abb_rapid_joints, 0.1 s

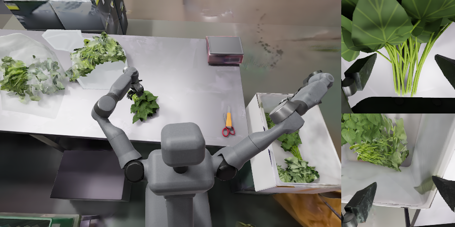R joints -89 -46 -8 48 -87 27 77, 392 -725 210, 14 2 -99, -17 99 0, 87. L joints 132 63 -79 -59 -17 -30 67, 634 288 25, 6 5 -100, -63 78 0, 88. Camera -182 50 1251, 47 -2 -88, -5 -100 -1
T_ROB_R: MoveAbsJ [-88.8,-46.0,-8.0,48.3,-87.3,26.8,76.8], vmax, fine, tool0;
T_ROB_R: g_MoveTo 86.9;
T_ROB_L: MoveAbsJ [132.0,62.7,-79.1,-59.3,-16.6,-30.0,66.6], vmax, fine, tool0;
T_ROB_L: g_MoveTo 87.9;

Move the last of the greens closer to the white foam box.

T_ROB_R: g_MoveTo 87.9;
T_ROB_L: MoveAbsJ [132.7,62.9,-78.9,-59.1,-16.2,-29.7,65.9], vmax, fine, tool0;
T_ROB_L: g_MoveTo 88.2;
